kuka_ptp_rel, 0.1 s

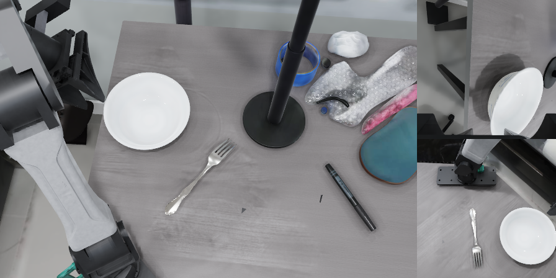R joints 76 118 87 -77 32 32, 138 250 68, 45 -39 -80, 61 -52 59, 43. Camera 35 -182 791, 27 30 -92, 75 -66 0

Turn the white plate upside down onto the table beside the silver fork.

PTP_REL {A1 -0.16, A2 -0.22, A3 -0.93, A4 1.05, A5 0.45, A6 -0.62}
GRIP(35.3)
